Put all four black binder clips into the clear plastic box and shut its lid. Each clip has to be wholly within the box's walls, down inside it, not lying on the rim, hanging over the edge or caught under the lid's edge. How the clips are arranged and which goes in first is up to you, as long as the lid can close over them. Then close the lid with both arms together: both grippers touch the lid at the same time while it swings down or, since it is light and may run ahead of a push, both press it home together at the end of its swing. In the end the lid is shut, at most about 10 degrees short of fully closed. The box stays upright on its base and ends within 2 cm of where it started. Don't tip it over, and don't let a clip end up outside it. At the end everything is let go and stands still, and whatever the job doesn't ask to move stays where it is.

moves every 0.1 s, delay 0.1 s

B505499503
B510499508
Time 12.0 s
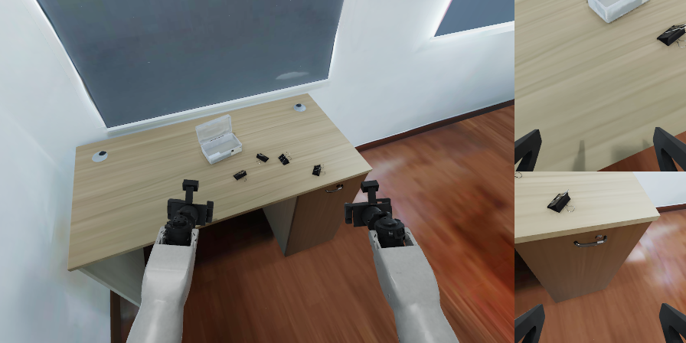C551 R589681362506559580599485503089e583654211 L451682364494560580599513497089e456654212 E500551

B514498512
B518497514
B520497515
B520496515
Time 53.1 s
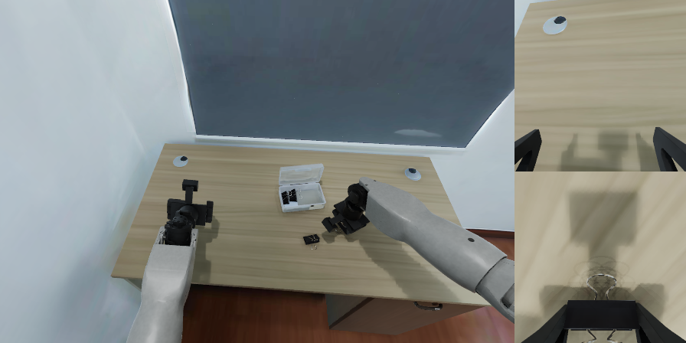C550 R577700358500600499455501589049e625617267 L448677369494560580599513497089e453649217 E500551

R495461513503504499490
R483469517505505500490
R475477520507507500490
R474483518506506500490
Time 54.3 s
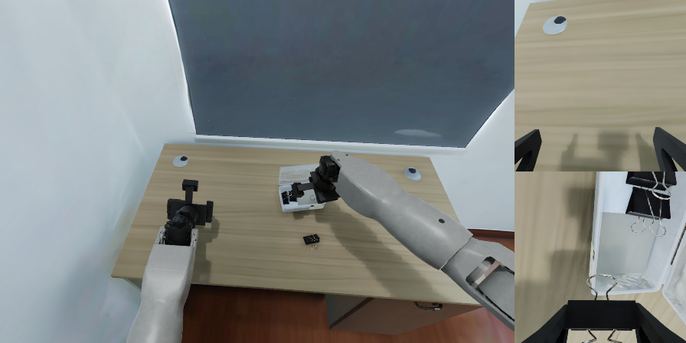C550 R551681379501598521481479596049e610619277 L448677369494560580599513497089e453649217 E500551

R486499514504505501490
R486500515504505501490
R484498512504503501490
R489498508503502500490
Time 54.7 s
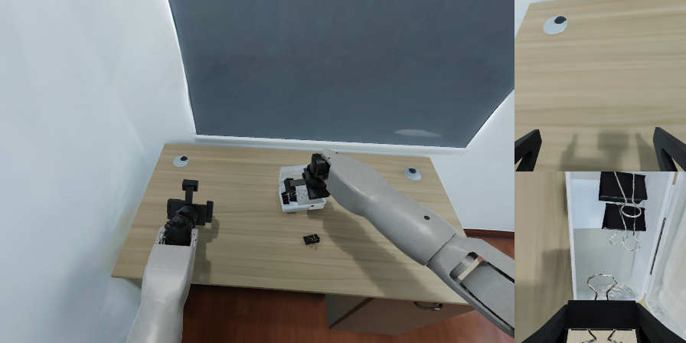C550 R548682384503597526487475596049e605619279 L448677369494560580599513497089e453649217 E500551

R493500507502502500490
R497503507
R498505506
R497505505501501501490
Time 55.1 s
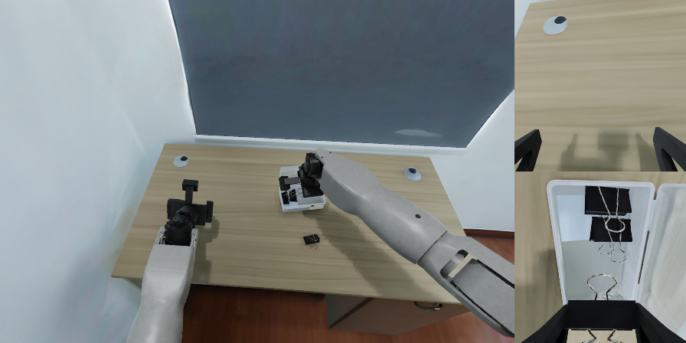C550 R545683385503596527488474596049e602620280 L448677369494560580599513497089e453649217 E500551

R497503505
R498503504
R500504503
R501503502
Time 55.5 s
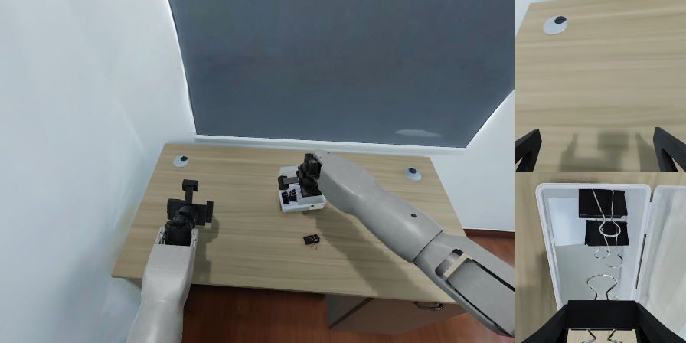C550 R545684387502596528489472595049e600620280 L448677369494560580599513497089e453649217 E500551

hold
hold
R499499502
hold
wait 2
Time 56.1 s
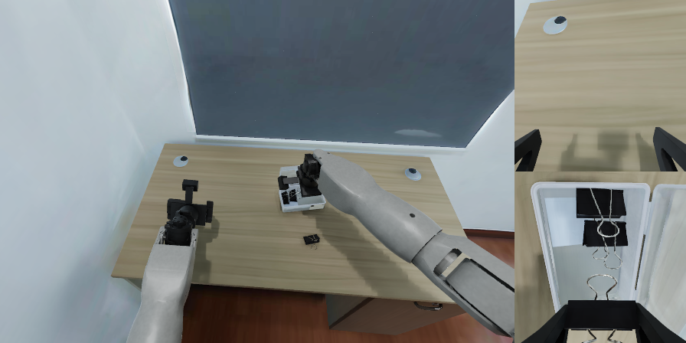C550 R544684387502596528489472595049e600620280 L448677369494560580599513497089e453649217 E500551

hold
R505503501
R510505502
R519512505501501500490
R526518505
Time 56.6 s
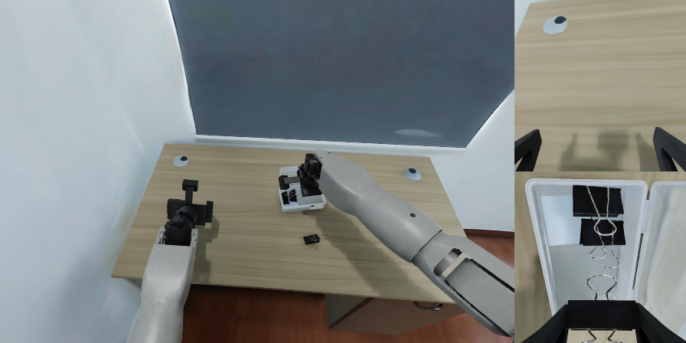C550 R546685389501595530489470595049e600621280 L448677369494560580599513497089e453649217 E500551

R526524505
R521525505
R510516503
R502512503
